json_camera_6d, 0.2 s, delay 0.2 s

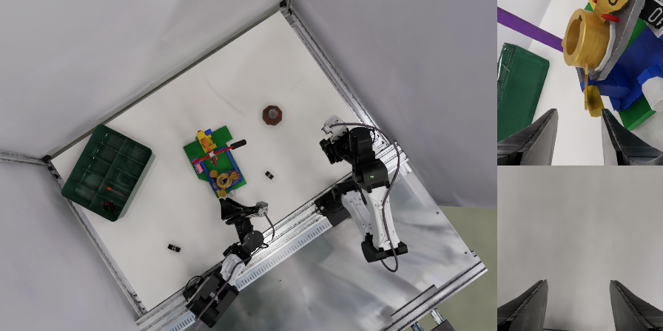R 271 -73 1215, -42 -46 78, 77 -64 4, 49. L -80 128 1322, -32 -91 25, 59 1 81, 31. Camera 1425, 0 -8 -100
{"right": {"position": [0.271, -0.073, 1.215], "rotation": [-0.480, -0.620, -0.620, 0.768, -0.639, 0.044], "gripper": 0.049}, "left": {"position": [-0.080, 0.128, 1.322], "rotation": [0.738, -0.409, -0.537, 0.592, 0.009, 0.806], "gripper": 0.031}}

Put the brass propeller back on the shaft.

{"right": {"position": [0.271, -0.073, 1.215], "rotation": [-0.480, -0.621, -0.620, 0.768, -0.639, 0.045], "gripper": 0.049}, "left": {"position": [-0.082, 0.112, 1.327], "rotation": [0.743, -0.387, -0.546, 0.598, 0.017, 0.801], "gripper": 0.032}}
